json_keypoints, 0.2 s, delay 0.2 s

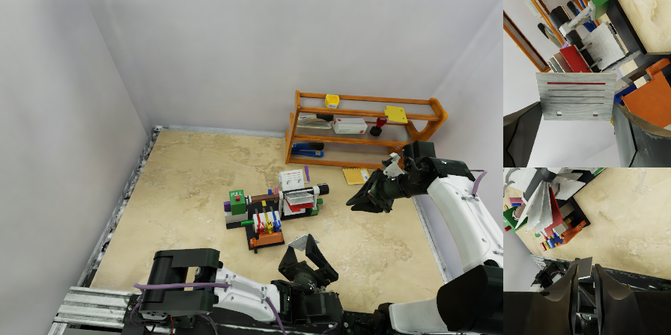R 292 -221 209, 28 49 -83, -39 -73 -56, 17. L 182 -81 136, 90 -28 -32, -11 56 -82, 75. Camera -83 53 819, 62 4 -79, 8 -100 2
{"right": {"points": [258.1, -279.3, 308.1, 299.0, -207.3, 219.3, 284.5, -234.6, 198.3]}, "left": {"points": [73.0, -47.3, 174.5, 176.2, -54.6, 97.4, 186.9, -107.9, 175.3]}}

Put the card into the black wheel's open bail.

{"right": {"points": [276.1, -281.8, 324.8, 334.5, -221.3, 237.1, 332.6, -255.9, 220.4]}, "left": {"points": [86.1, -39.5, 198.4, 187.7, -51.3, 123.9, 205.1, -82.5, 195.9]}}
